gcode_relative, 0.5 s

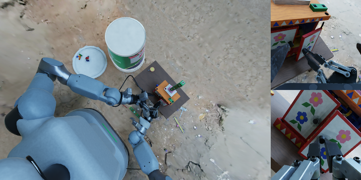R 439 -67 199, 97 24 -11, 25 -68 69, 9. L 406 -46 285, 63 -65 -42, -52 -75 40, 101. Camera 274 3 1205, 9 11 -99, 77 -64 0

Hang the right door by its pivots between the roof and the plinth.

T1 G91 G1 X3.6 Y0.0 Z4.0 A0.0 B-0.1 C-0.1 S0.0
T2 G91 G1 X0.0 Y0.0 Z0.0 A0.0 B0.0 C0.0 S101.0
